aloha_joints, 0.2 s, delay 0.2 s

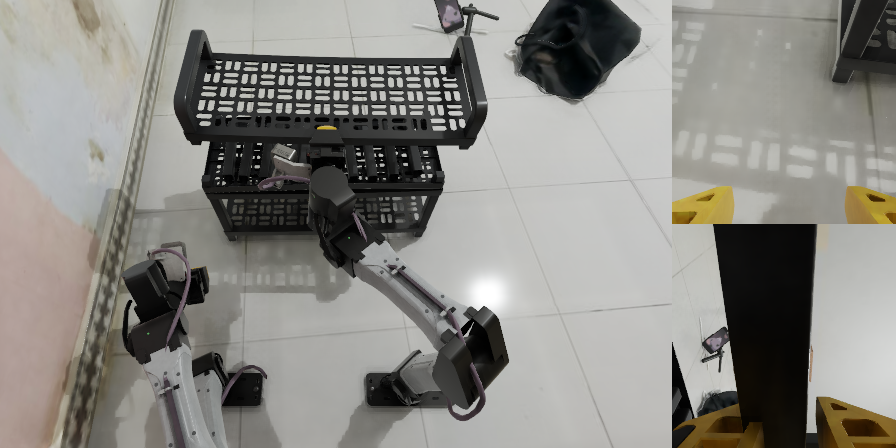R joints 40 80 69 17 41 -94, 395 -26 411, 100 0 8, -8 -1 100, 18. L joints 27 34 32 -40 13 11, 218 286 159, 75 12 -65, 17 -99 1, 47. Camera -117 -35 940, 51 -1 -86, 0 -100 2
[0.466, 0.592, 0.566, -0.699, 0.235, 0.187, 0.50, 0.704, 1.394, 1.212, 0.299, 0.709, -1.645, 0.19]

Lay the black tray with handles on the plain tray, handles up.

[0.466, 0.592, 0.566, -0.699, 0.235, 0.187, 0.50, 0.699, 1.441, 1.200, 0.274, 0.679, -1.618, 0.00]
